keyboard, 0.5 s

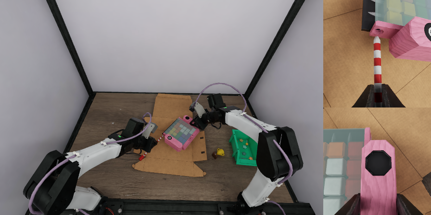R 184 686 531, -49 78 39, 64 2 77, 30. L -24 707 411, 62 69 37, 73 -34 -59, 6. Camera 804, 1 73 68, 100 -1 0

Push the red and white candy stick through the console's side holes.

R> a12 s6 q2 x30 L> x6
